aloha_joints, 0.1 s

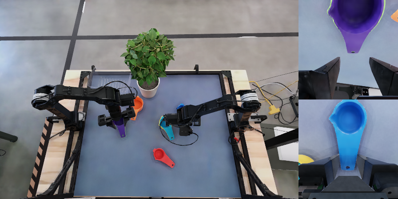R joints 1 108 62 -46 15 -85, 39 -150 16, 26 -3 -97, -5 -100 2, 32. L joints 9 88 59 -60 22 -97, -23 192 105, -38 -10 -92, 29 -96 -1, 46. Camera -292 27 1025, 42 1 -91, 1 -100 -1
[0.165, 1.541, 1.033, -1.047, 0.392, -1.701, 0.58, 0.019, 1.891, 1.088, -0.804, 0.262, -1.490, 0.40]

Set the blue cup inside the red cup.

[0.165, 1.541, 1.033, -1.047, 0.392, -1.701, 0.58, 0.023, 1.885, 1.091, -0.815, 0.262, -1.490, 0.00]
